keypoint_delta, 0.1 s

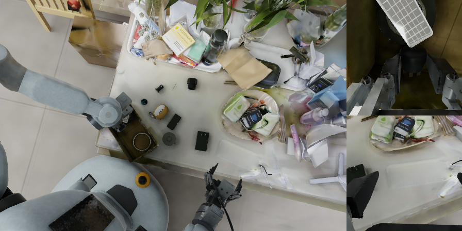R 198 1080 -67, 46 59 66, 83 -2 -56, 98. L -232 1191 115, -5 100 -5, 71 0 -70, 33. Camera 1220, -1 99 13, 100 1 0

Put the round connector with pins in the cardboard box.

L501498500509501489488500510
